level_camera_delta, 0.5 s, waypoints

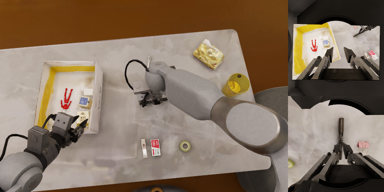R 46 939 258, 0 100 0, -17 0 99, 13. L -233 759 138, 26 76 60, 94 -5 -34, 37. Camera 955, 0 96 29, 100 0 0

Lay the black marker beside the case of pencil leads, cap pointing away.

R497486499499499500488 L500500500500500500501
